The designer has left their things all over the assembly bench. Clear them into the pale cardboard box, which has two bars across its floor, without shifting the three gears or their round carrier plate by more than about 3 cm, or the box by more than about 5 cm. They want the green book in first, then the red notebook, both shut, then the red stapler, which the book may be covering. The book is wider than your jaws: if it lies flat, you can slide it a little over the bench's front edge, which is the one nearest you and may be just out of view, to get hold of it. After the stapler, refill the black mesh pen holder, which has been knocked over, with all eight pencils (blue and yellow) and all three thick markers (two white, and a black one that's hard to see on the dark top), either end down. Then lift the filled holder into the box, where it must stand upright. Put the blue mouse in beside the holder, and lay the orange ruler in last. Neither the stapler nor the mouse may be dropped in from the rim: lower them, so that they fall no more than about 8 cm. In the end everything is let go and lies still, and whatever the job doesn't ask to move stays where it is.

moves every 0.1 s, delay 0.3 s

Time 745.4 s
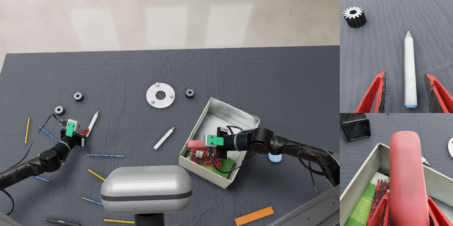C565 R532758340431570519506480598030 L404791372526557578595500469039

R499501498
R500501499
hold
hold
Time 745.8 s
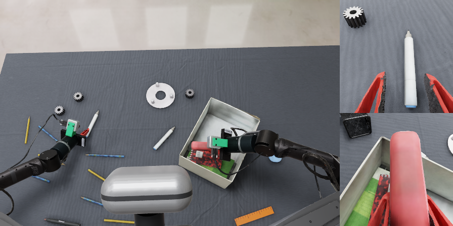C565 R534759339431570519507480598030 L404791372526557578595500469039

R500507499
R500513499
R500517499
R499516501
R497516501
R496516500
R497516500
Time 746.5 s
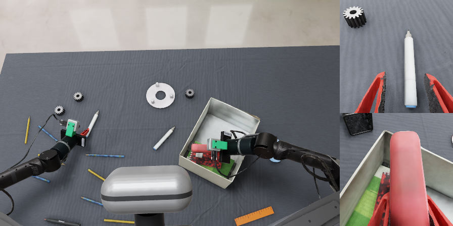C565 R534763338431570519508481598030 L404791372526557578595500469039

R497516500
R497516500
R496512500
R496512500
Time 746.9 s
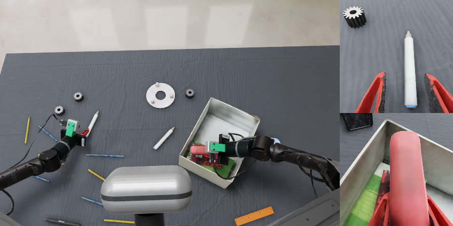C565 R534769338431570519507480598030 L404791372526557578595500469039

R496514501
R497516501
R497516500
R496516500
